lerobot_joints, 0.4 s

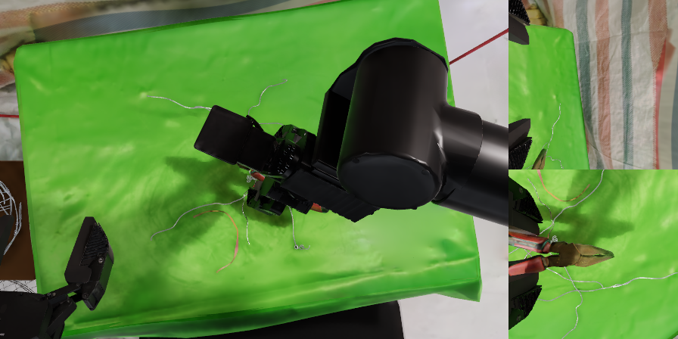R joints -64 -30 75 -98 -92 75 -29, 394 -34 77, 14 22 -97, 85 -53 0, 45. L joints 22 16 18 -161 46 79 18, 370 221 221, 80 -13 -58, -16 -99 0, 82. Camera 354 -13 773, 6 0 -100, -14 -99 -1
{"right_j1.pos": -64.5, "right_j2.pos": -29.7, "right_j3.pos": 75.0, "right_j4.pos": -98.4, "right_j5.pos": -92.1, "right_j6.pos": 75.3, "right_j7.pos": -29.4, "right_grip.pos": 55, "left_j1.pos": 21.5, "left_j2.pos": 16.3, "left_j3.pos": 17.7, "left_j4.pos": -160.9, "left_j5.pos": 46.2, "left_j6.pos": 78.9, "left_j7.pos": 17.6, "left_grip.pos": 100}

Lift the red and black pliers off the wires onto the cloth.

{"right_j1.pos": -64.6, "right_j2.pos": -29.9, "right_j3.pos": 74.8, "right_j4.pos": -98.6, "right_j5.pos": -92.3, "right_j6.pos": 75.4, "right_j7.pos": -29.6, "right_grip.pos": 0, "left_j1.pos": 21.5, "left_j2.pos": 16.3, "left_j3.pos": 17.7, "left_j4.pos": -160.9, "left_j5.pos": 46.2, "left_j6.pos": 78.9, "left_j7.pos": 17.6, "left_grip.pos": 100}
